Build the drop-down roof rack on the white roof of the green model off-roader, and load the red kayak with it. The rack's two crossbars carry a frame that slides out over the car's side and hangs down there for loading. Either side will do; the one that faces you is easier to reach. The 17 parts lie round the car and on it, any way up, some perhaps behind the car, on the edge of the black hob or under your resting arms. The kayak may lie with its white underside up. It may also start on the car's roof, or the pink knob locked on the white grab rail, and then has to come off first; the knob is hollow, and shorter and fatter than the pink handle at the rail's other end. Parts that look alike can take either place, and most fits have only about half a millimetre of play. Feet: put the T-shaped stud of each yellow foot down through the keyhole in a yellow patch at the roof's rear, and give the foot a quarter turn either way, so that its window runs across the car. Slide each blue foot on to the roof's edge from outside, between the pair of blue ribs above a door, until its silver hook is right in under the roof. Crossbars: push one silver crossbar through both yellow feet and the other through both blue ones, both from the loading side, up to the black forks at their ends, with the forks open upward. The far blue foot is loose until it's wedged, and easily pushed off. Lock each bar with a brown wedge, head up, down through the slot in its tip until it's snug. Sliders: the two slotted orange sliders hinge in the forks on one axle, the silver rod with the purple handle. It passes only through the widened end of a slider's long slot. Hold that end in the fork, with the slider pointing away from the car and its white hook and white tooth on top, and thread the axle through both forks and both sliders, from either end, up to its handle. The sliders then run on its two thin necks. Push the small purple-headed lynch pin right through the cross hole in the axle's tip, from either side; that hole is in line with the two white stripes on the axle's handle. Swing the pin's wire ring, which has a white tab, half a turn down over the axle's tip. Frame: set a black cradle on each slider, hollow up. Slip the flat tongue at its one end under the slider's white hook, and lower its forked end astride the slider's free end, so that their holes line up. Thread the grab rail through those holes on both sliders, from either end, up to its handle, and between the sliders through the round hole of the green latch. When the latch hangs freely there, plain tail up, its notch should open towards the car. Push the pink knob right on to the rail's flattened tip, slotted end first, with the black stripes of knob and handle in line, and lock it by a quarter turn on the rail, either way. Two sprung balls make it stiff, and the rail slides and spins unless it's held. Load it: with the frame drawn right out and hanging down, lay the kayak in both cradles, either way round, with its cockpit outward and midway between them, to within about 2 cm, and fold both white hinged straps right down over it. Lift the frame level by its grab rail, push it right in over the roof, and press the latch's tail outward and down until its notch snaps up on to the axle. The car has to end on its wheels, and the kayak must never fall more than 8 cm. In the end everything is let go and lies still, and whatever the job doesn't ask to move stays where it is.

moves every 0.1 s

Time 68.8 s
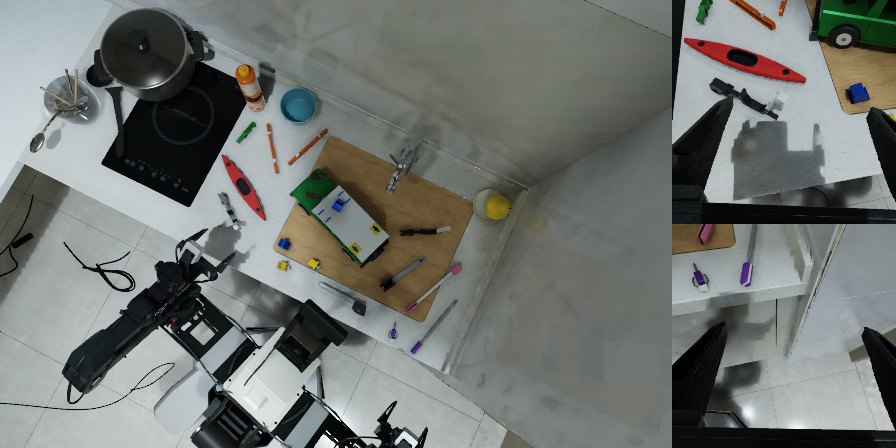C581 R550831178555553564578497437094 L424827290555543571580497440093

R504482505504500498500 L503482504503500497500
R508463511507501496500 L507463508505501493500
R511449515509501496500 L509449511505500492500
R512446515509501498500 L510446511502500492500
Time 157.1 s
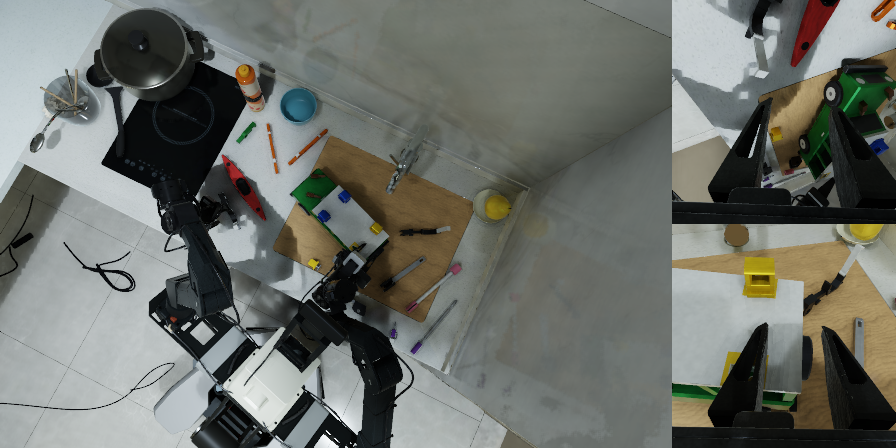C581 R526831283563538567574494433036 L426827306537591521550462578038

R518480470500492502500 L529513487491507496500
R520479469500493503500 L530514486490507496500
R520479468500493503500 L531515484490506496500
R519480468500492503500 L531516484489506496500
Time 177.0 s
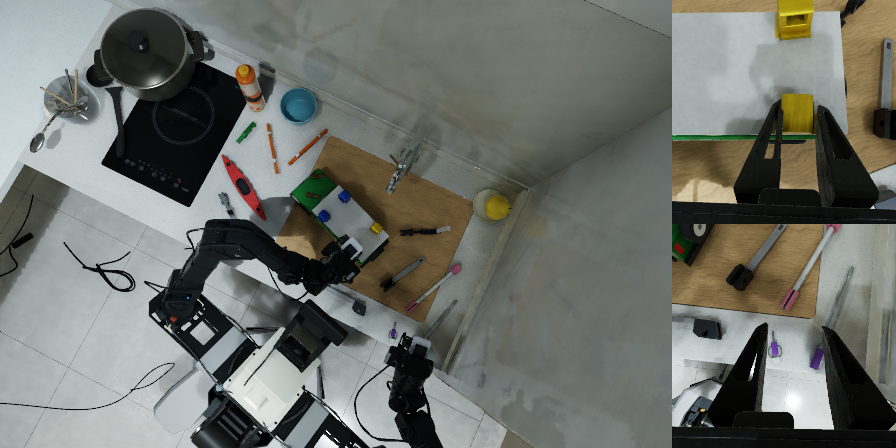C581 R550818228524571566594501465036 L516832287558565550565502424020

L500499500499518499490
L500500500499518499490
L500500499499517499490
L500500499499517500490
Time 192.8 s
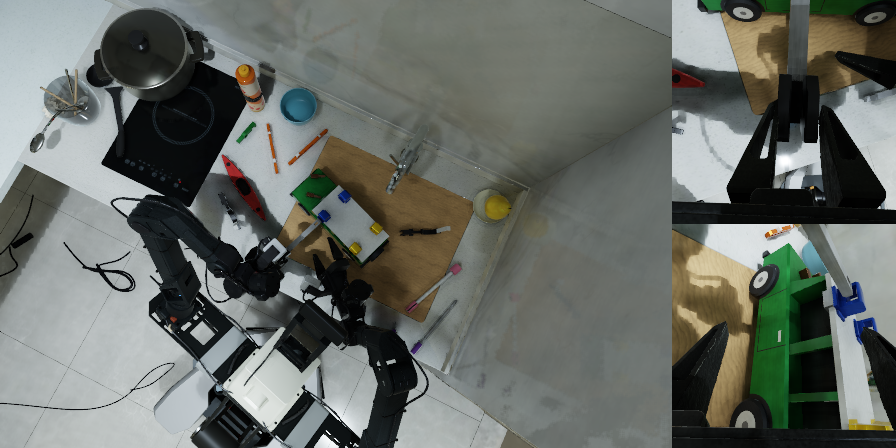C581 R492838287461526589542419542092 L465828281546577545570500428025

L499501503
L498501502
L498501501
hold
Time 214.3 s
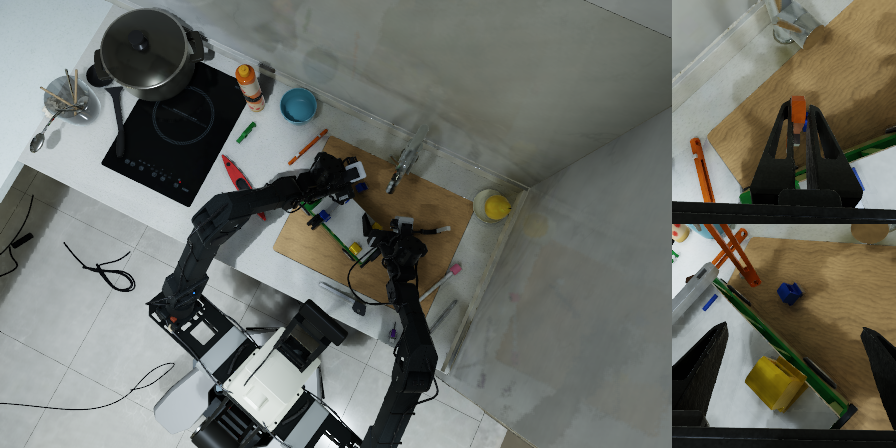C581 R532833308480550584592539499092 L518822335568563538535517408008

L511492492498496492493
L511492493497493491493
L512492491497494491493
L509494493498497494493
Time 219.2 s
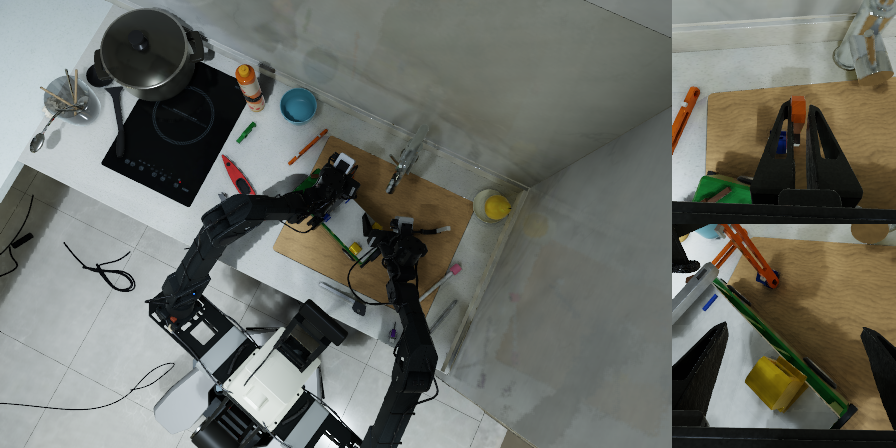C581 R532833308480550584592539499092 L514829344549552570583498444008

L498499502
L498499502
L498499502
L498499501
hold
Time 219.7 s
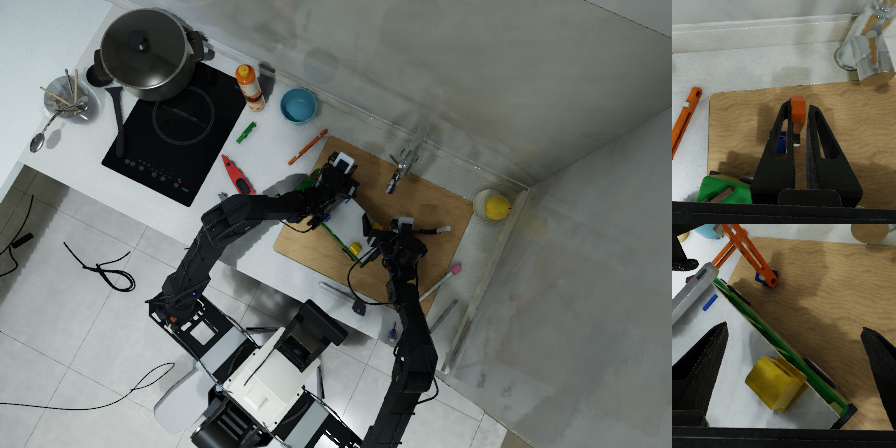C581 R532833308480550584592539499092 L513829345549552570583498444008

hold
hold
hold
L494501503501498500493
L489502506501496501493
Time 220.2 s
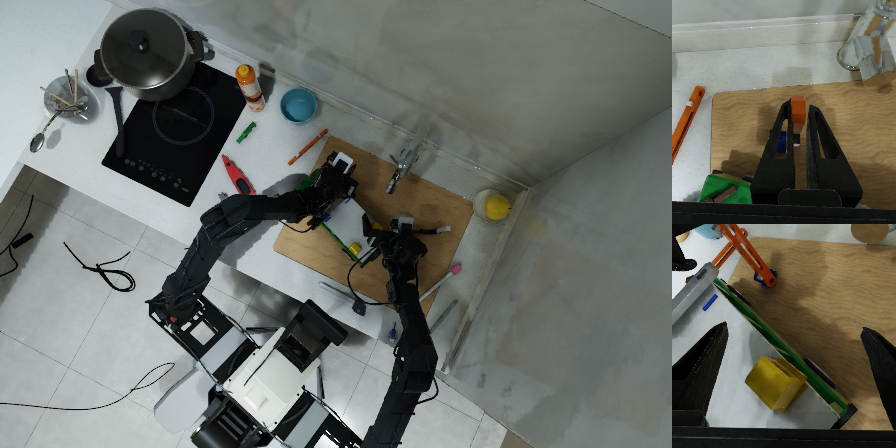C581 R532833308480550584592539499092 L512829345547552571584499445008

L485502508501495501493
L485500508501497500493
L484499508500501500493
L483499508500505501493
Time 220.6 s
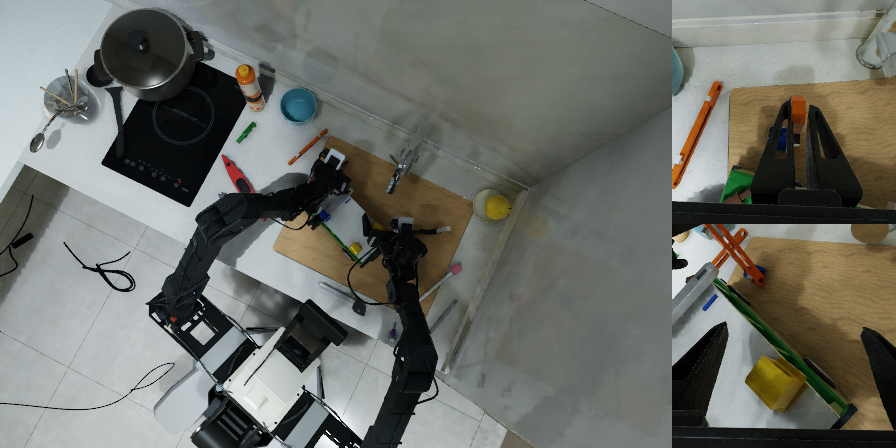C581 R532833308480550584592539499092 L506831348546553571584500446008

L483497509501509500493
L483497509501512500493
L483496509501513500493
L484496508501514499493
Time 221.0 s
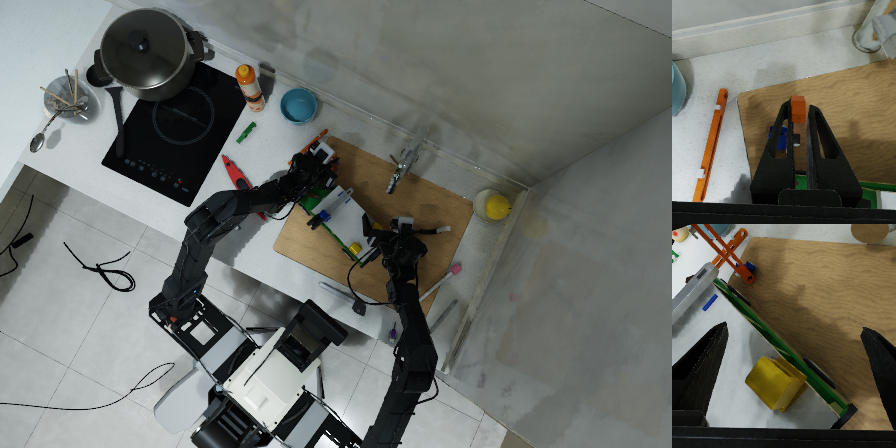C581 R532833308480550584592539499092 L500831351559553561572500431008

L486497507501514499493
L487498507501514500493
L489499507501515501493
L490500507500515501493
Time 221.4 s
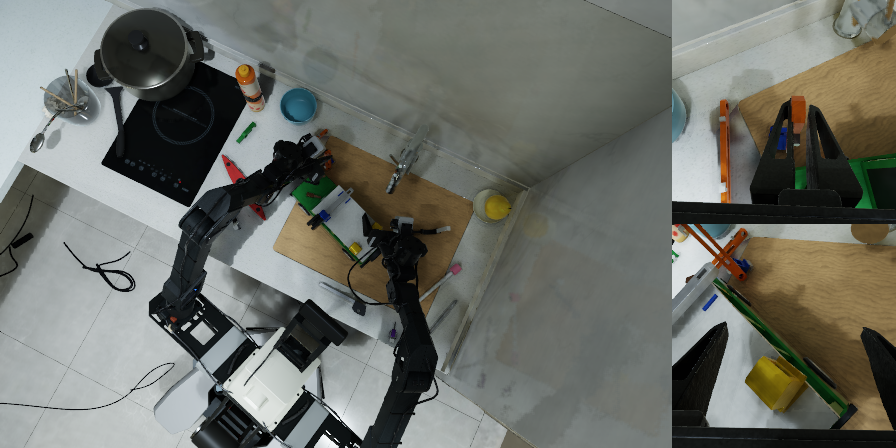C581 R532833308480550584592539499092 L497830352570552548557500418008

L491501508500515500493
L492501508501515500493
L492503508500514501493
L493504507499515501493
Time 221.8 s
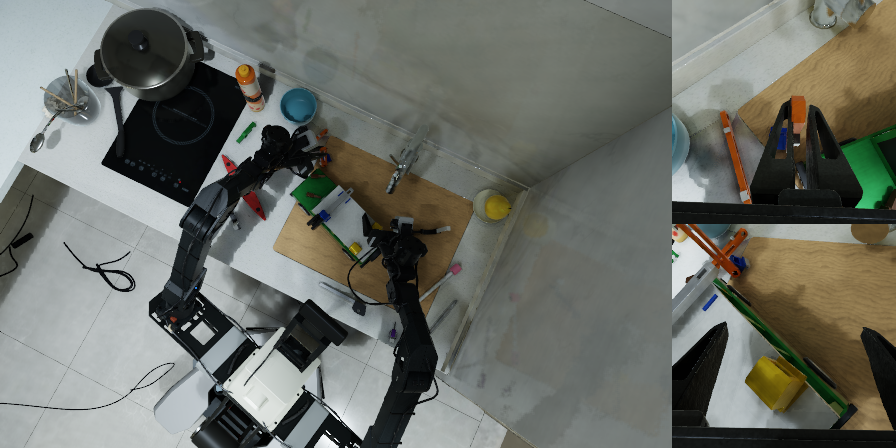C581 R532833308480550584592539499092 L494829354581552529534500406008

L493503508500515500493
L493504509500514500493
L497501503499508501493
L501498496
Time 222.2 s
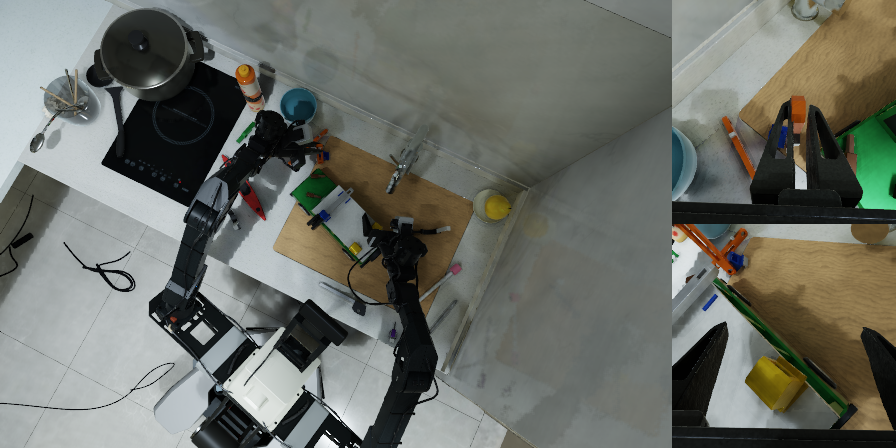C581 R532833308480550584592539499092 L491829356584552516519499402008

L503487495
L503476496
L502471500
L502470500503501499493
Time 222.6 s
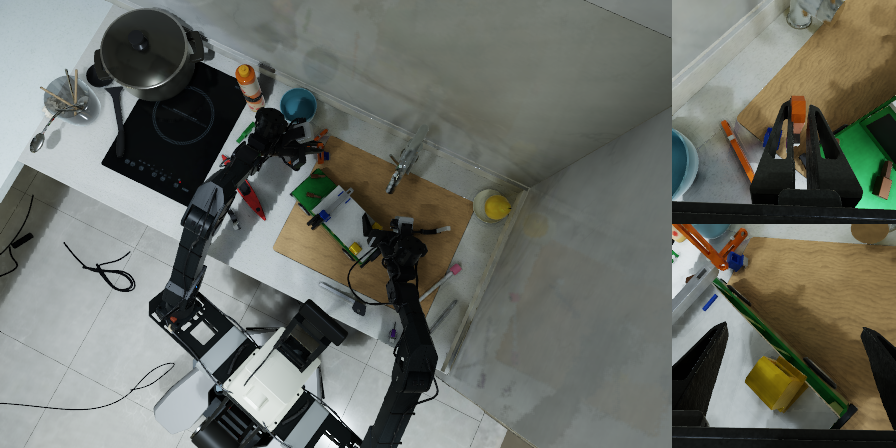C581 R532833308480550584592539499092 L492822355584553515519498402008

L501481500
L501492500
hold
hold
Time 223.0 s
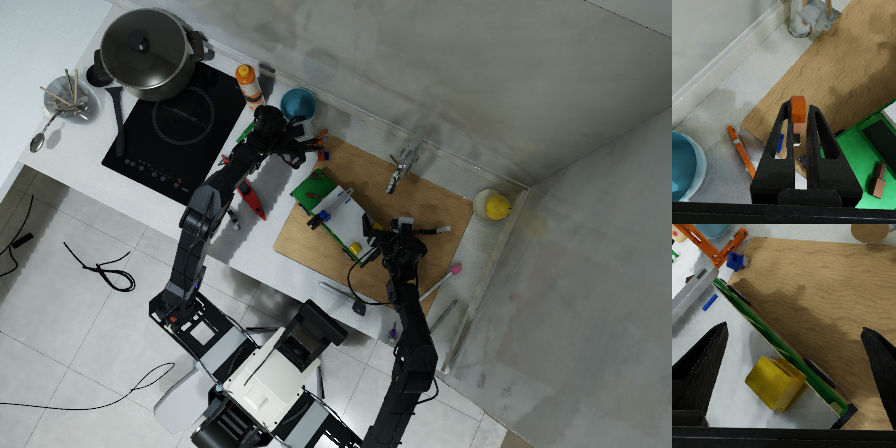C581 R532833308480550584592539499092 L492818355584552516519500402008

hold
L495502498503505505493
L490503496507510510493
L489504496508510511493
L489506496508510511493
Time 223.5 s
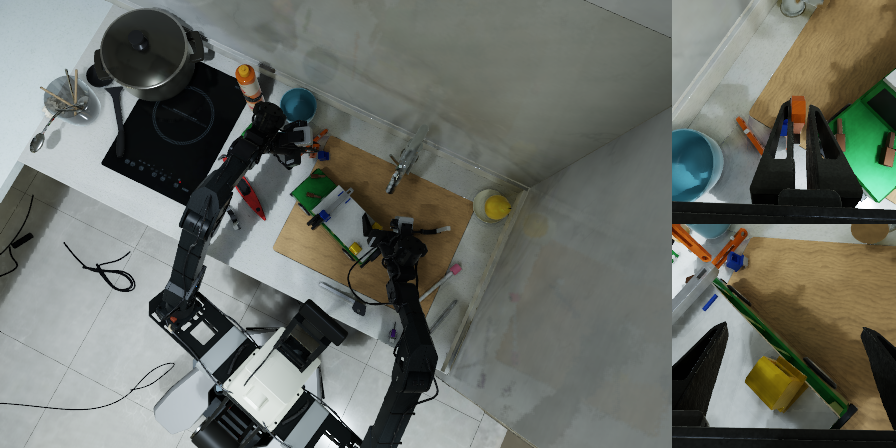C581 R532833308480550584592539499092 L488819353578561511504513401008

L488509496508510512493
L488510497508510512493
L489510496508510512493
L489511495507510512493
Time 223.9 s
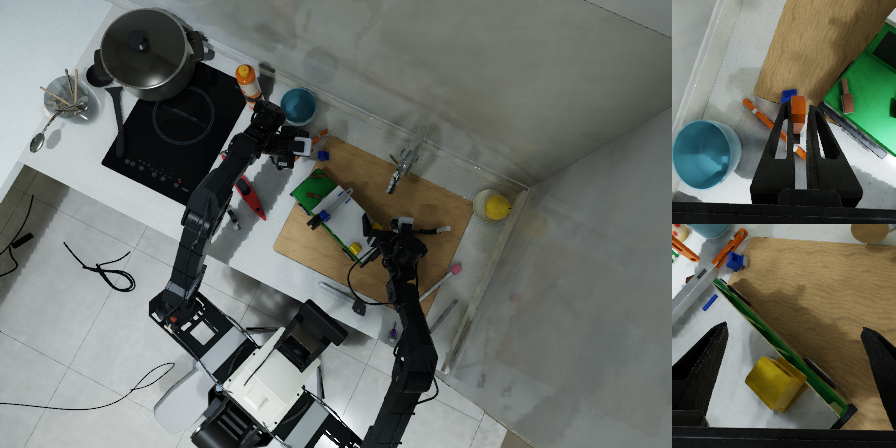C581 R532833308480550584592539499092 L483823351568573509486525404008

L490511494507511511493
L490512494508511511493
L490512494508511511493
L490511493507511511493
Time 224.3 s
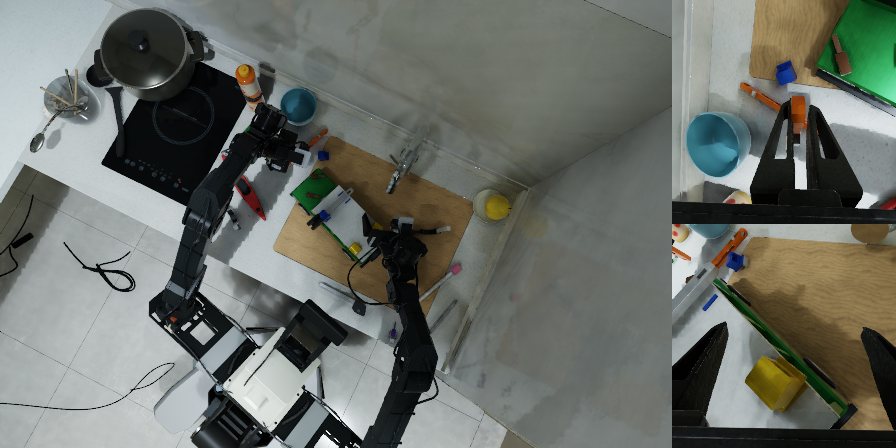C581 R532833308480550584592539499092 L478827349556582509466533412008

L489512493508511512493
L490512493508511512493
L490513492508511511493
L490511493508511511493
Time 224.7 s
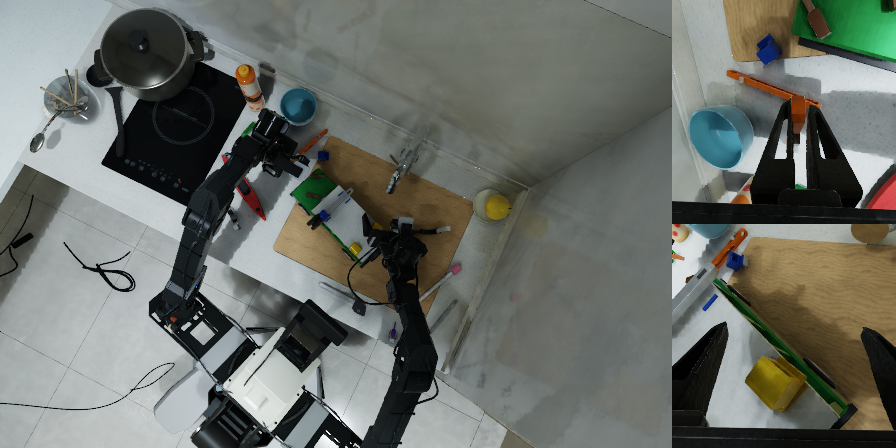C581 R532833308480550584592539499092 L474832348544589511449536422008

L490511494509511511493
L490511494509511511493
L490512493508511511493
L490512493508511510493
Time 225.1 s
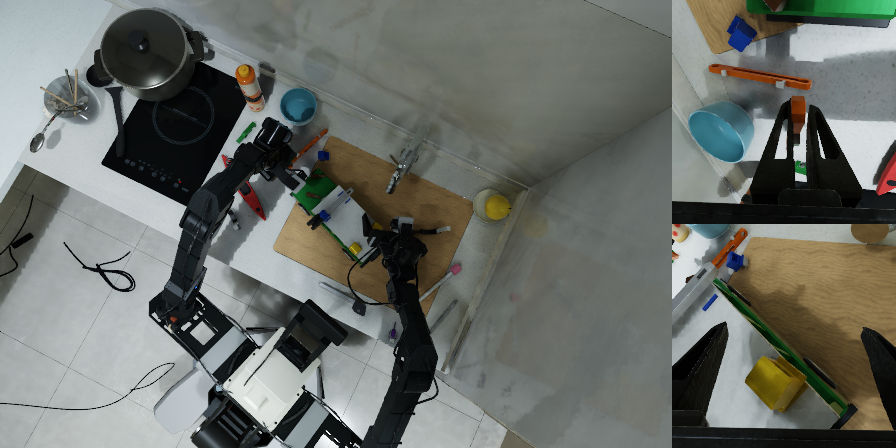C581 R532833308480550584592539499092 L469837346531594517431534436008

L491513493509511510493
L490513493509511511493
L490513493509512511493
L490513493509512511493
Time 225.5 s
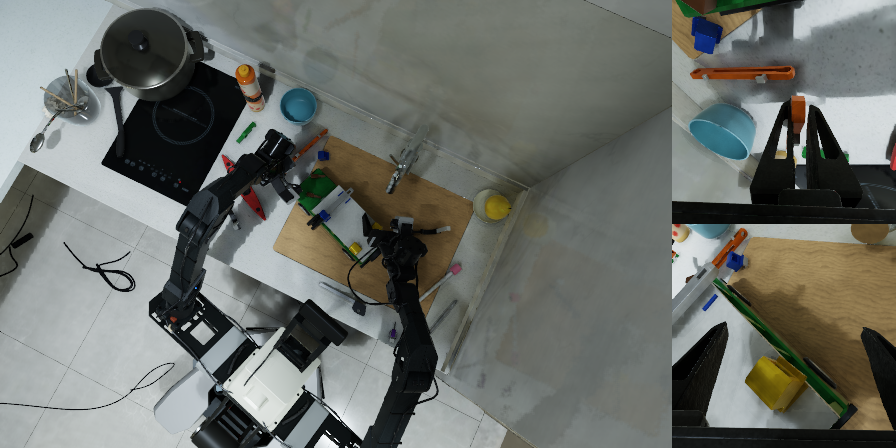C581 R532833308480550584592539499092 L464843344518595526417529453008

L490514493509511511493
L490515493508511511493
L490516493508511511493
L490517493509511511493
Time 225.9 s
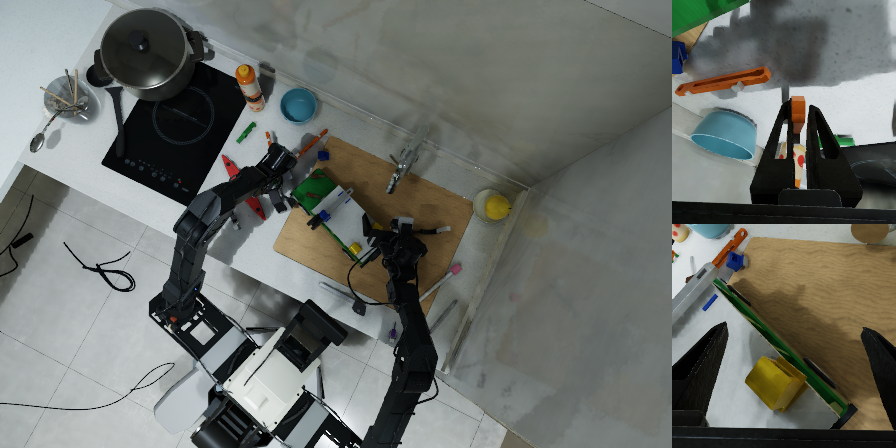C581 R532833308480550584592539499092 L459849343507593536406519470008

L490517493508511510493
L492516493506509509493
L493513495505507507493
L496512496504506505493
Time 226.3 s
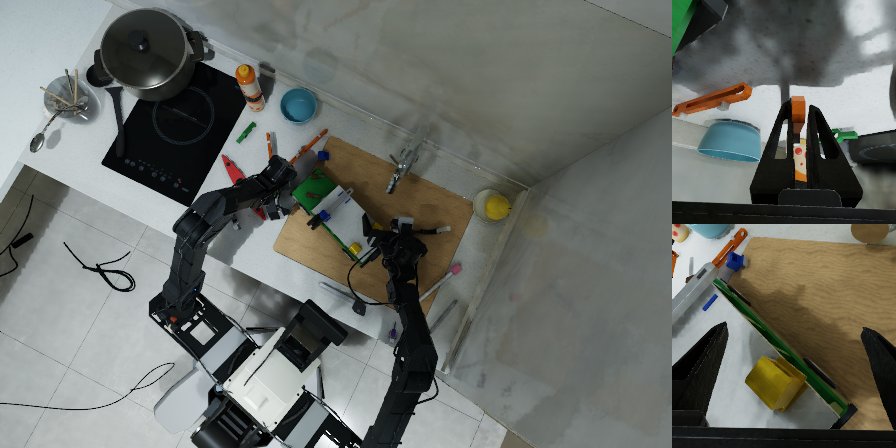C581 R532833308480550584592539499092 L455854341501589545402508485008

L496511496503504504493
L498509497502503503493
L498509497502503503493
L498508498502503503493
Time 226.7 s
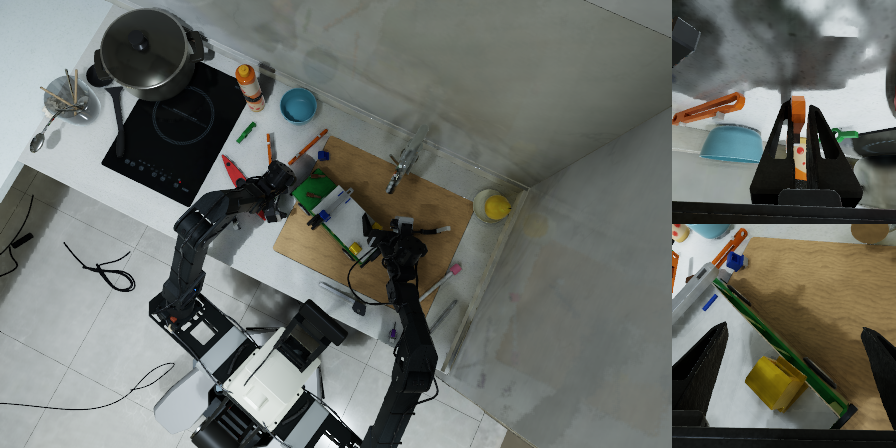C581 R532833308480550584592539499092 L454858340498587549401504490008

L498509497502503503493
L498507498502503503493
L499505497
L501503498
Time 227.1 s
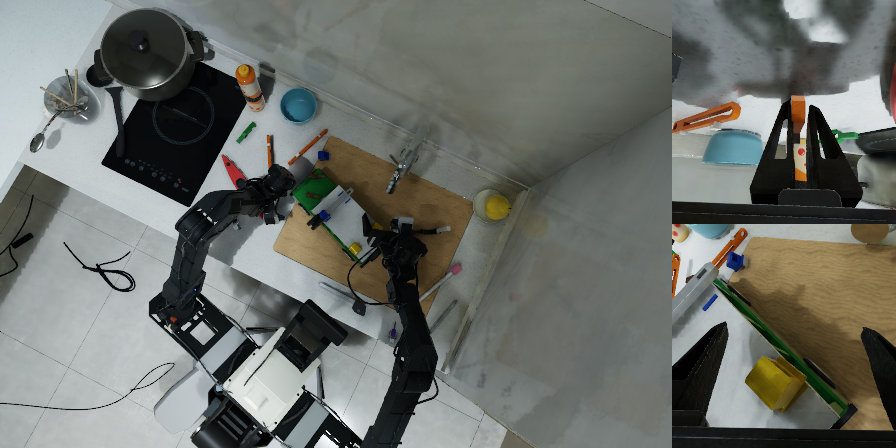C581 R532833308480550584592539499092 L453860340497586551400501493008

L502502499
hold
hold
hold
hold
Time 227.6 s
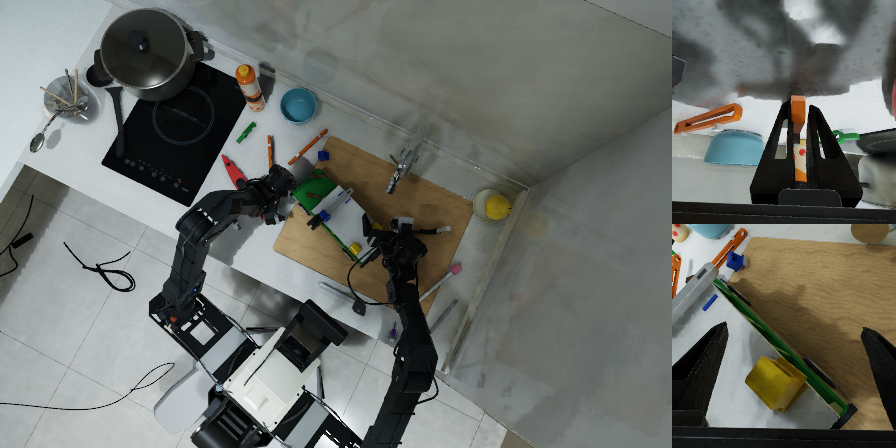C581 R532833308480550584592539499092 L453860340497586551400501493008

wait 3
L499504501
L499507501
L499508500499500500493
L499508499
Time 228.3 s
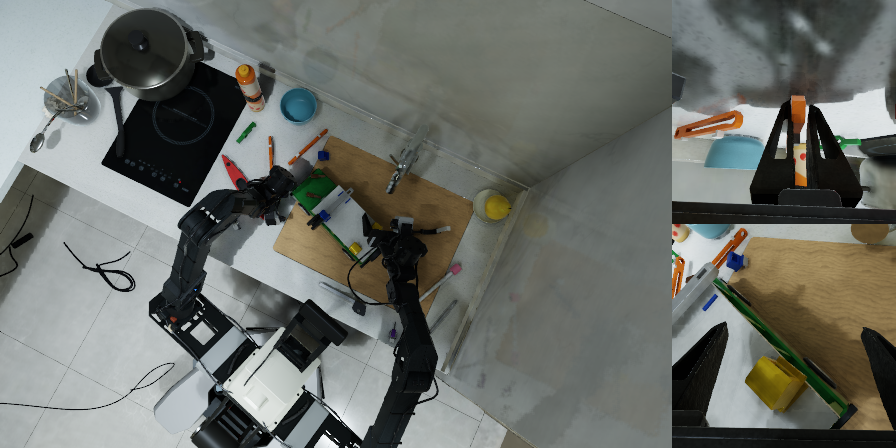C581 R532833308480550584592539499092 L453862340498586551400501493008

L499508500
L499507500
L498506500
L499506501
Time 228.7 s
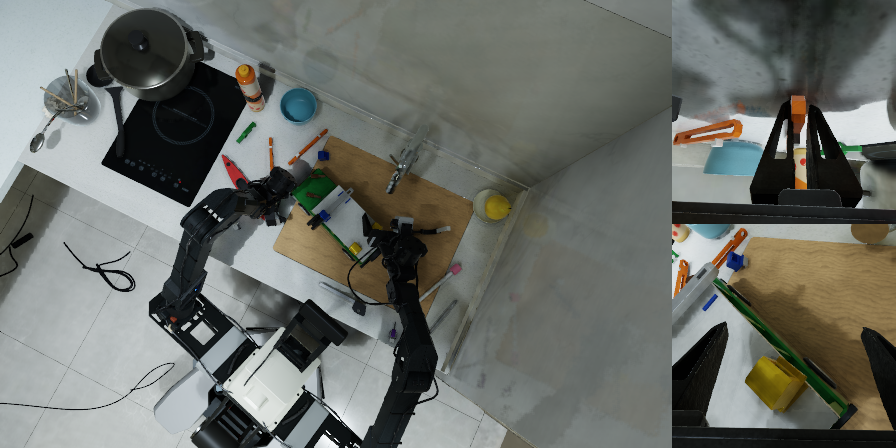C581 R532833308480550584592539499092 L453864340498586551400501493008

L499504501499500499516
L499502500499500499516
L498501501500500500511
L498501500
